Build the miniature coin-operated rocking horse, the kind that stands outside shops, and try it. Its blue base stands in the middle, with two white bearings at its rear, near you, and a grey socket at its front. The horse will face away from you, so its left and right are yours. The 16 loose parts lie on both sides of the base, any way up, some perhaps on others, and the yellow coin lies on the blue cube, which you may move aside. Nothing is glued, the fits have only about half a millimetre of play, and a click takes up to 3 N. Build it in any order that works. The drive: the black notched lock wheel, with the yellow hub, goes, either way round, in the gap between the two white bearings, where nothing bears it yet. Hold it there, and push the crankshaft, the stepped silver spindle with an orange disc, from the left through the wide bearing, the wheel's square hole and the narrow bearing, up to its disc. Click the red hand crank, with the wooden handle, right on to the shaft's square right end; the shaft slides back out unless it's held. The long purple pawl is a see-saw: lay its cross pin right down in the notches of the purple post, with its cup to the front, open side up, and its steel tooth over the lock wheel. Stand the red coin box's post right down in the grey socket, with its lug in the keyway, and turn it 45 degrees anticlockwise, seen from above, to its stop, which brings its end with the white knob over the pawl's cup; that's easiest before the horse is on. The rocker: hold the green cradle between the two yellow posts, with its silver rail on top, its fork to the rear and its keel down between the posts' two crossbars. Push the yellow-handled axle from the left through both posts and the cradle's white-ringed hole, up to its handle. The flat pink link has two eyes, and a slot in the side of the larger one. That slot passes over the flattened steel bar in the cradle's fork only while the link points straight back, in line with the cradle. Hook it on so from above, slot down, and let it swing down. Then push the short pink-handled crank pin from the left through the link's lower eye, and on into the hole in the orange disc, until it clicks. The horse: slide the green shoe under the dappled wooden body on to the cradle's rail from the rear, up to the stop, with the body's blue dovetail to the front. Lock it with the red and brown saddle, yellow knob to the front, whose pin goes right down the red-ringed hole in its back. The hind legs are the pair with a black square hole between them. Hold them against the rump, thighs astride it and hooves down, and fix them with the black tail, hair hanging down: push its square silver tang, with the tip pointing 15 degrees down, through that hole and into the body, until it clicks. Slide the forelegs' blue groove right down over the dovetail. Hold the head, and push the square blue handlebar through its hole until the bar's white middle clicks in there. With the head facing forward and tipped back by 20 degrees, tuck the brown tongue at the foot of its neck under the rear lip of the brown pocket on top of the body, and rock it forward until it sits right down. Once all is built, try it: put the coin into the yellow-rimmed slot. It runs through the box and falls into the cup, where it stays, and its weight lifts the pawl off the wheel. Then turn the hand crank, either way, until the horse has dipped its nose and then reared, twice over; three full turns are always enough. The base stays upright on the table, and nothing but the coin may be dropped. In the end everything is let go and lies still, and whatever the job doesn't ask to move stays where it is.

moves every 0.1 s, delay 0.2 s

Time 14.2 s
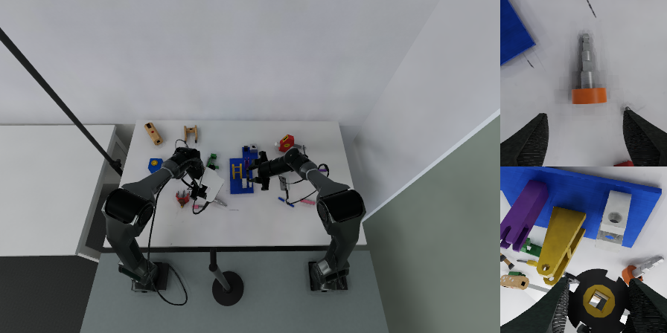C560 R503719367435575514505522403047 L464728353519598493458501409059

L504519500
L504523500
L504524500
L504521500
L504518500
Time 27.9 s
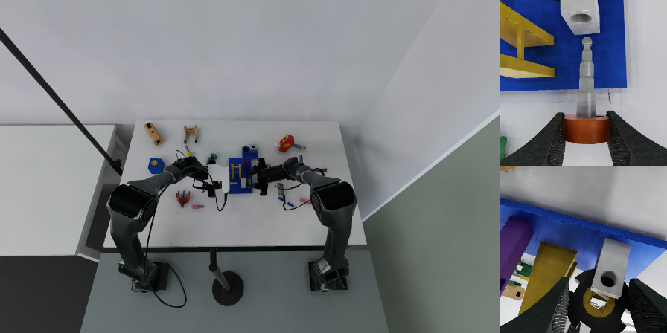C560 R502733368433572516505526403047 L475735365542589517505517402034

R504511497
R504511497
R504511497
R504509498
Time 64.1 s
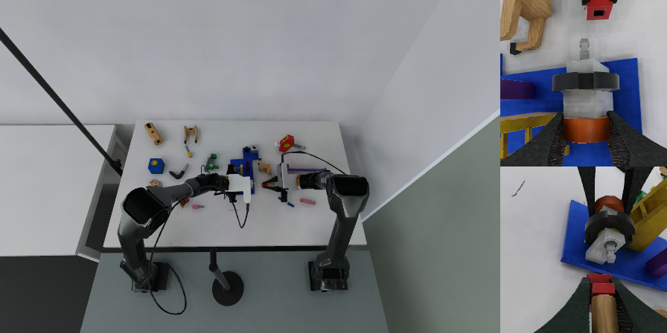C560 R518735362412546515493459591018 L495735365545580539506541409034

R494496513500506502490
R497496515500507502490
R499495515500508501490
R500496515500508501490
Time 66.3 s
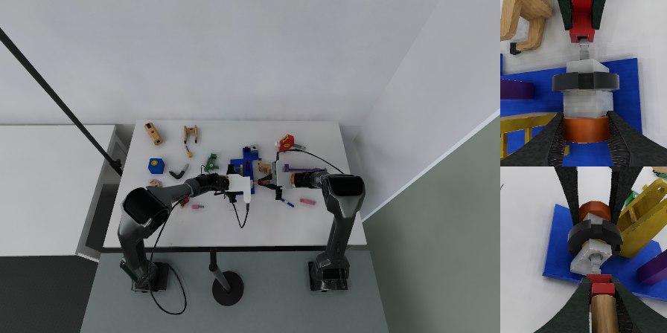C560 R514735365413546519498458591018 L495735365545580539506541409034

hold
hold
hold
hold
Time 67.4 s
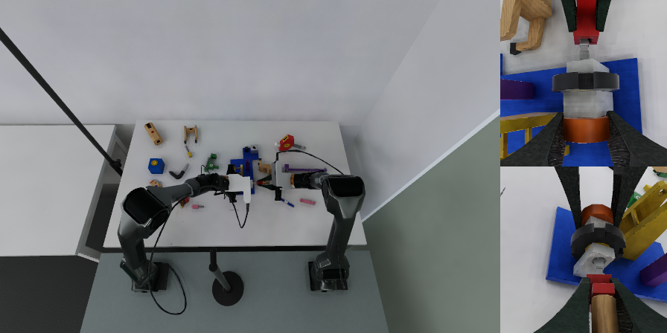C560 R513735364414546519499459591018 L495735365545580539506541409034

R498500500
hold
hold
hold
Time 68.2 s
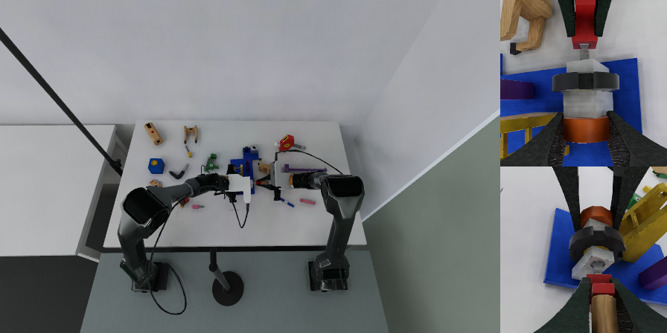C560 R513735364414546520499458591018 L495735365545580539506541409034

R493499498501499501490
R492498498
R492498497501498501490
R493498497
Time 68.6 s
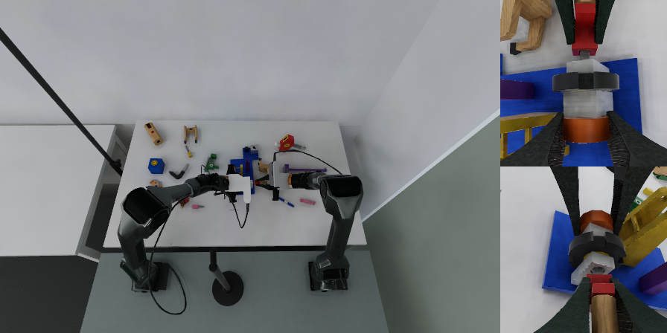C560 R511735364414546520498457590018 L495735365545580539506541409034

R495498498
R496498498
R497498498
R497498498
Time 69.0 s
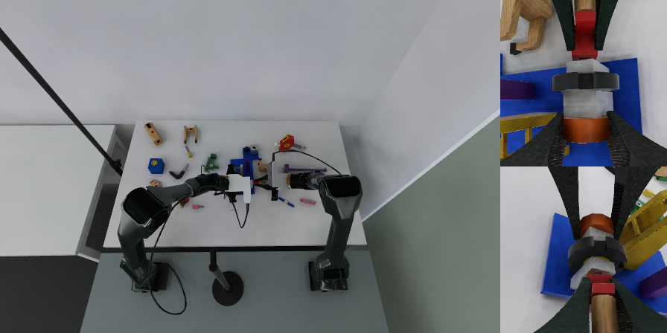C560 R510735364414546520498457590018 L495735365545580539506541409034

R497498498
R497498498
R497499498
R498499498
R499499499
R499499499
R499499499
R499499499
R499499499
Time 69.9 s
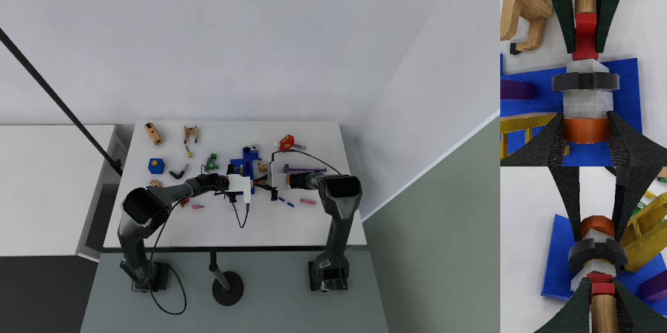C560 R510735364413546520497457590018 L495735365545580539506541409034

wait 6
R499499499500500501520 L500500500500500500520
R499499499500500501520 L500500500500500500520
R500500499500500500516 L500501499499501500512
R504504503 L500504495
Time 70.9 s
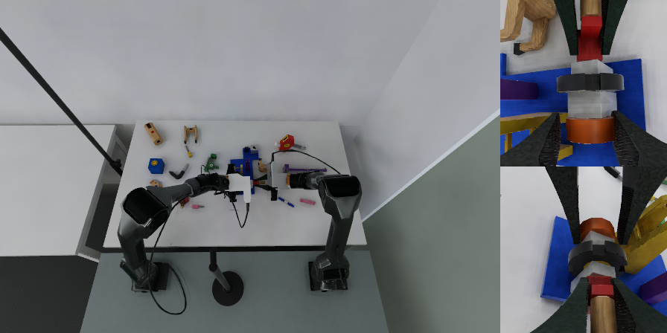C560 R508733363412543518497457590034 L495734366545579542507543410052

R506506504500503497500 L500504496
R506505504500503497500 L499504496
R505505504500502497500 L499504496
R504503504 L499504496
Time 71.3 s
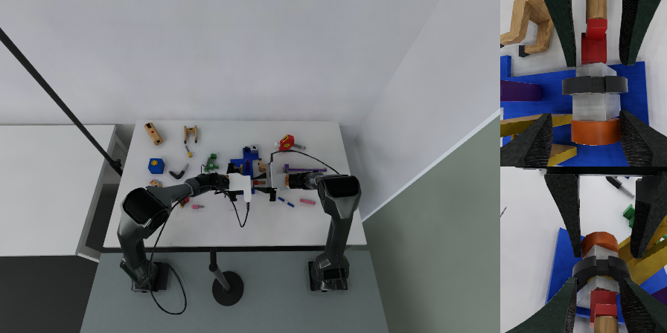C560 R508734363412544517496457590036 L495734366545579541507543410053

R503501503 L500503497
R502500502 L500503498
L499503498
L499502499
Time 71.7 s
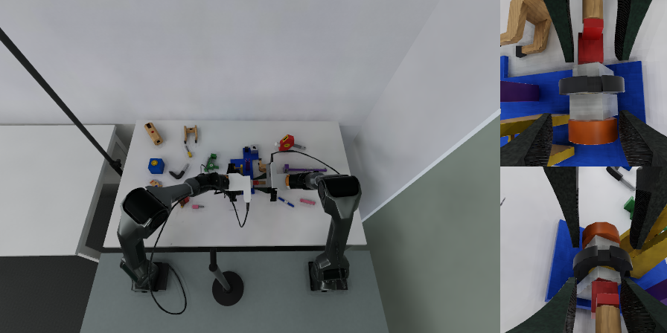C560 R509734363413545518496457590036 L495734366545580540506542409053

L500502499
L499502499
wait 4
R510495499 L494493495
R520491496 L489484492
R527488494 L485476488
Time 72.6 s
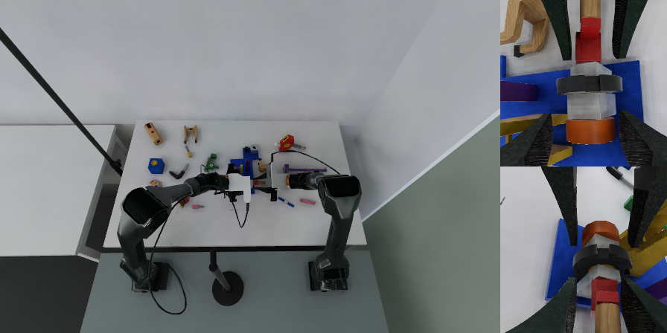C560 R509734363413546519497457590036 L495735365545580540506541409053

R527486490 L485471488
R525486489 L483467490
R523487490498499502500 L480464492503502500500
R516491491497500502500 L483470495503502500500
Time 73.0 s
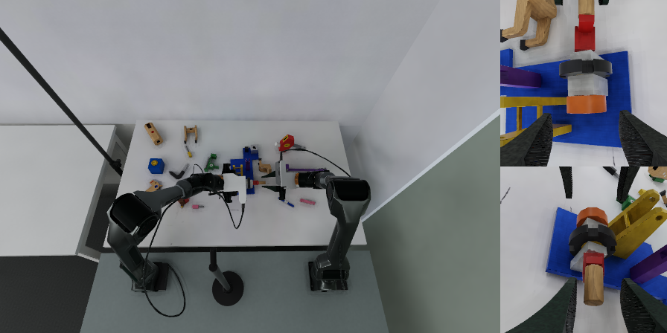C560 R519730363414546520497455589036 L490726361545580539506541409053

R512491500500503502500 L482469499505504501500
R511491508503505502500 L481467502507505501500
R512489515506508502500 L479463503508506502500
R509492513505507502500 L485471504507505502500
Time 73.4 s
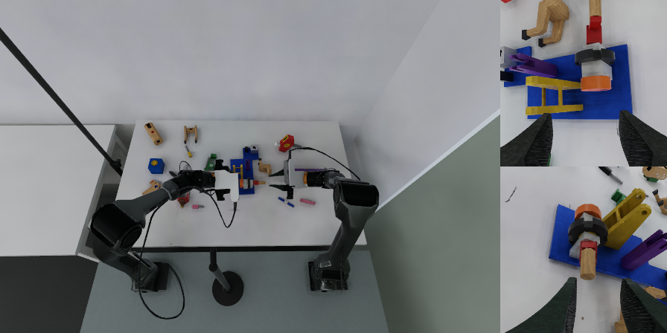C560 R525726364414546523499454589036 L484716360547578541504544410053

R507494518507508499512 L484471502507505502500
R507498523509509497512 L482467502508505502500
R507499527510510495507 L480464502509505502500
R510498533512513493500 L480464501510505502500
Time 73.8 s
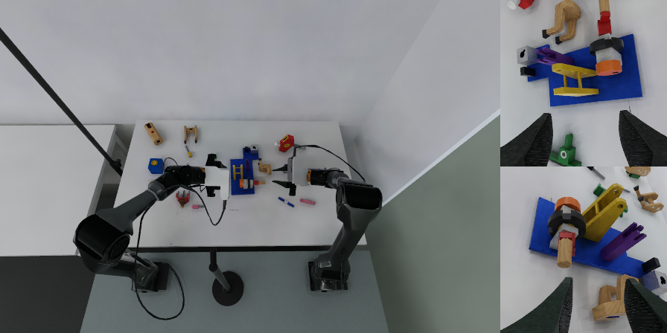C560 R528724368416545532504447585047 L477706360548576543498550414053

R512497538514515491500 L480465499510505503500
R516497541515516489500 L484472499508505502500
R518497541515516488500 L488478500506504502500
R520497539513516486500 L494488502504502501500
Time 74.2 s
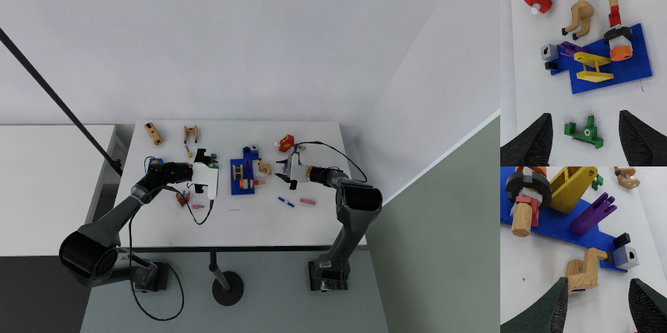C560 R532724379426547549510436576048 L470694359549573548492559419053

R522496538512517485500 L499493503
R525495535511517484500 L502497504
R527494533510517484500 L502498505
R528493529507517483500 L502499505
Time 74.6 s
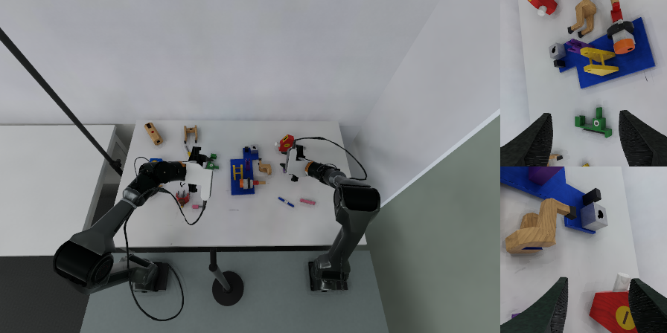C560 R539724390444550566510425565048 L469692359549572549489561421053

R529492526506518482500 L502499505
R528491521503517482500 L502499505
R528491517500517482500 L502500504
R524488511495516482500 L501501503
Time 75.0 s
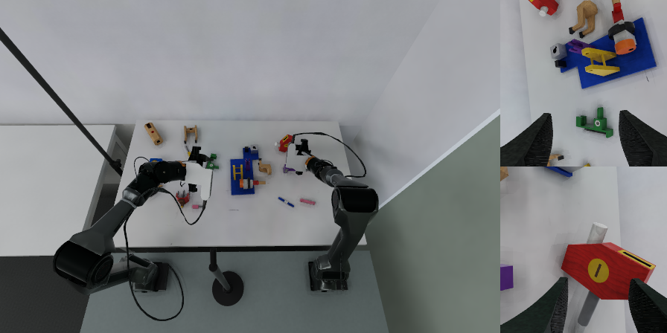C560 R549724398468554578507420559048 L469691359549572549489561422053

R520486505492515483500 L501502502
R518481500491514484500 L501502502
R517476498491514485500
R516479493488513486500
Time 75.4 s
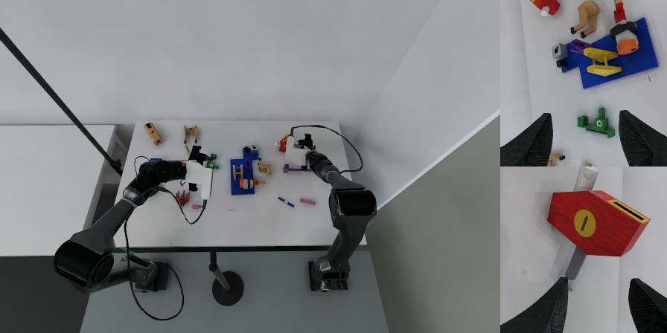C560 R557721401492564576505424564048 L469691360549572550490561422053

R515483489485513487500
R509494482480508491500
R503502478477505494500
R498509475475500497500
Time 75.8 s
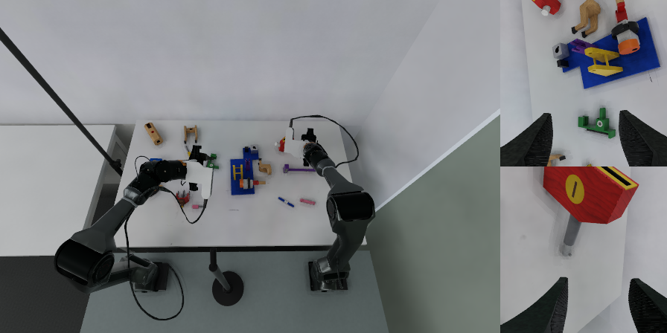C560 R561716398511574566509433574048 L469691360549571550490561422053

R496515475474498498500
R492520475473495500500
R491521475473493502500
R489519474474491504500
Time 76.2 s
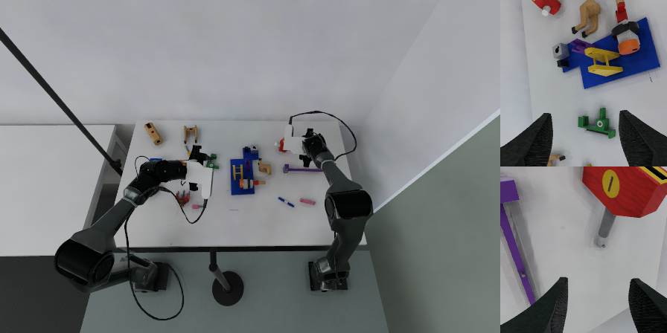C560 R559718392509588546511453588048 L469691360549571550490561422053

R488518473475490505500
R486516473476488507500
R484514473477487508500
R488510477482490506500
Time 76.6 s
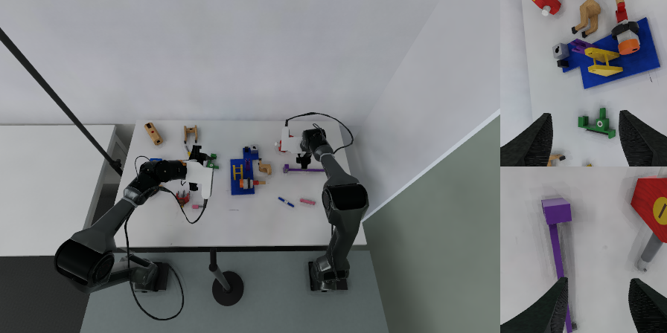C560 R554722387499597525507475597048 L469691360549571550490561422053

R489510479485491505500
R490510480487492504500
R490510480487492504500
R492510480487492504500
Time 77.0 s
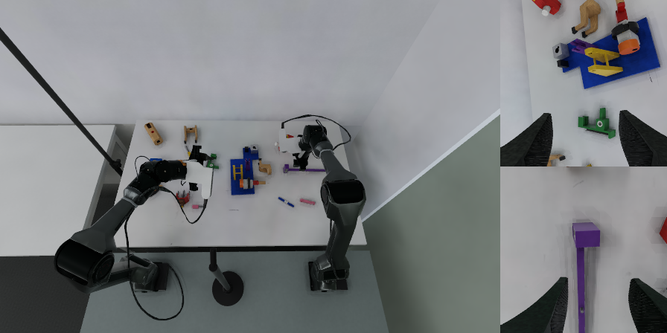C560 R549725384489598514502486599048 L469691360549571550490561422053

R494507481489493503500
R496507483491494502500
R496508484492495501500
R496509485492495500500
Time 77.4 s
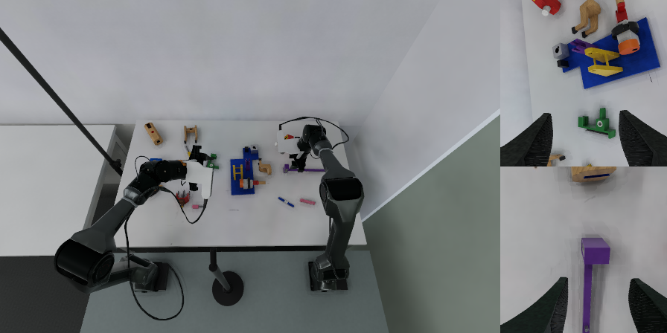C560 R547727383484598509498490599048 L469691360549571550490561422053

R495511485493495500500
R496509484493496500500
R496507484493496500500
R496505485493496500500
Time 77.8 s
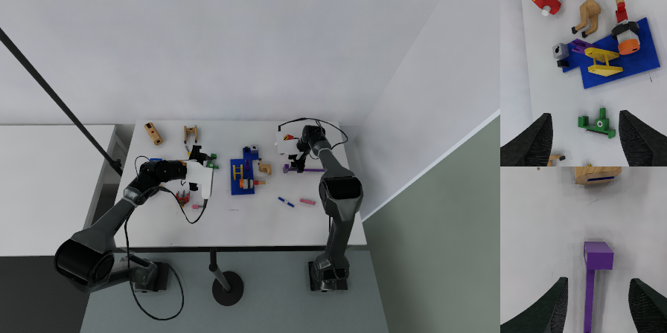C560 R547728383484598508497492600048 L469691360549571550490561422053

R496504485493496500500
R496504485493496500500
R497504485493496500500
R497503487494496500500
R498503489495497500500
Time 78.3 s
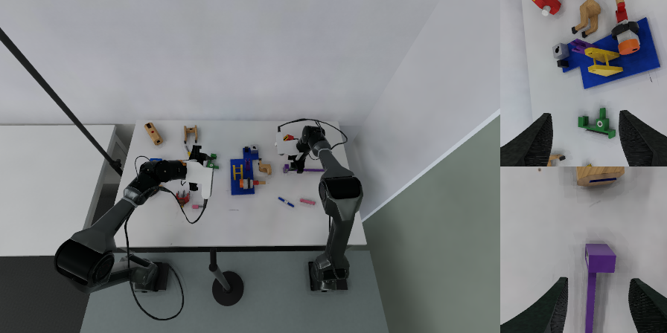C560 R546729382483598507496492600048 L469691360549571550490561422053

R499502492497498500500
R500501495
R500500498
hold
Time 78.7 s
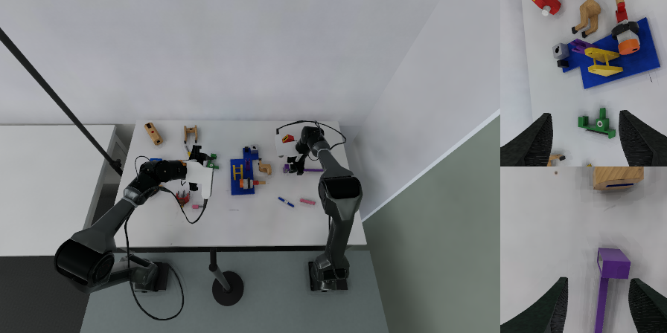C560 R546730380483599503494496600048 L469691360549571550490561422053

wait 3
R500498504500502500500
R500497507499502499500
R500496509499503499500
R500497510498504499500
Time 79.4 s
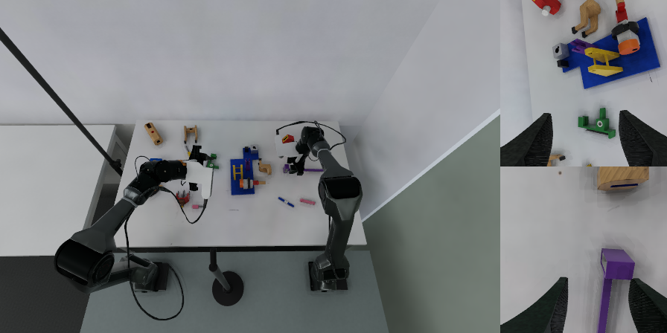C560 R546729380483599502494497600048 L469691360549571550490561422053

R501498507499503499500
R502500507499503499500
R502502508499503499500
R502502507
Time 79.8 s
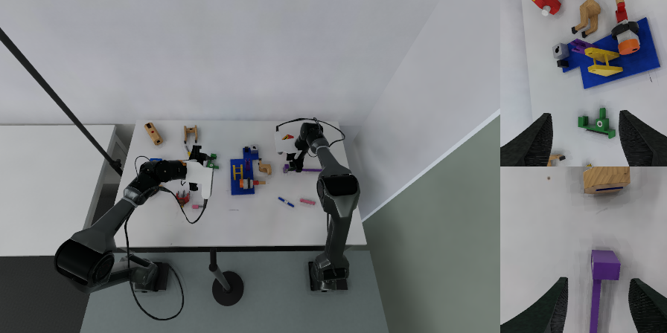C560 R545729382483598501496499600048 L469691360549571550490561422053

R502501504
R502499502
R502499502
R503499502
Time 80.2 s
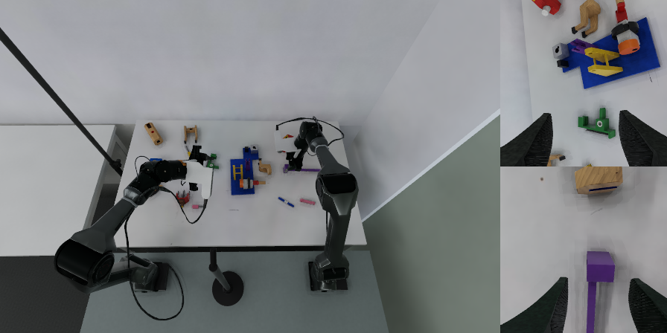C560 R545729383483598500498500600048 L469691360549571550490561422053

R503499503
R502499502
R502499501
hold
hold
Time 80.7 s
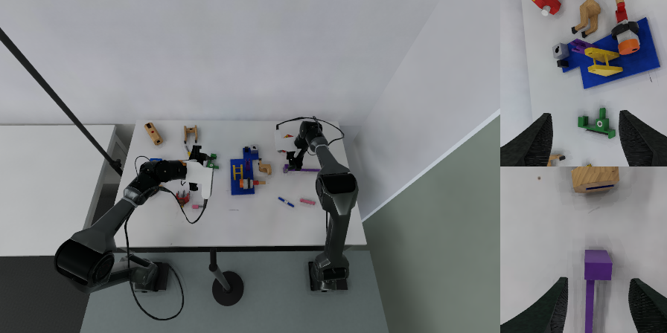C560 R545729384483599500498499600048 L469691360549571550490561422053

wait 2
R498510501
R496518501501499500500
R495522501
R495523501
R495519502
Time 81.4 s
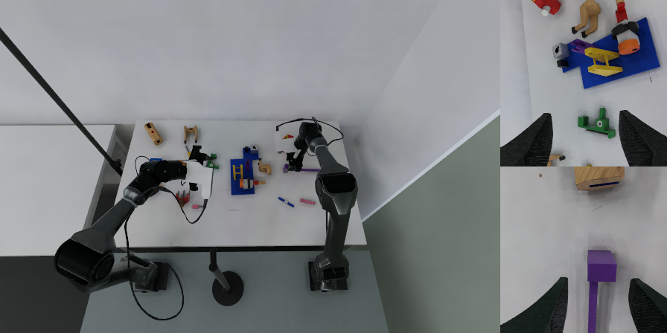C560 R545733383484599499499501600048 L469691360549571550490561422053

R496516502
R497513502
R496511501
R496511501
